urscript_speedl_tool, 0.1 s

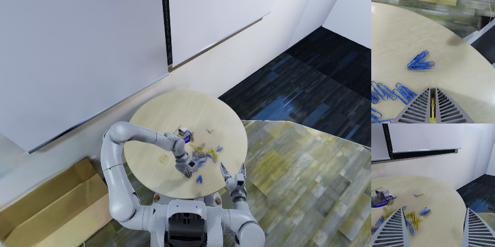R 276 1152 495, 3 34 94, 100 1 -4, 119. L 26 1300 477, 22 96 -19, -64 0 -77, 6. Camera 1317, 0 83 56, 100 0 0

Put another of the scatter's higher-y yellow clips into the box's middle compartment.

speedl(in_tool([0.000, 0.000, 0.000, 0.00, 0.00, 0.00]), a=5) # right
rq_move(2) # right
speedl(in_tool([0.007, -0.010, -0.049, 0.00, 0.00, 0.00]), a=5) # left
rq_move(244) # left
